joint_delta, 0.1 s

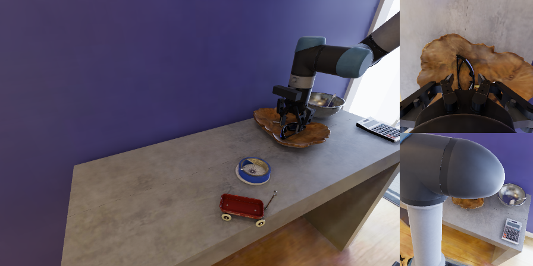R joints -178 -63 115 -142 -90 272, 528 154 60, 0 0 -100, 100 0 0, 60. Camera 143 768 427, 74 -42 -52, -51 -86 -3

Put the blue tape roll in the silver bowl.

R543449491560500453494
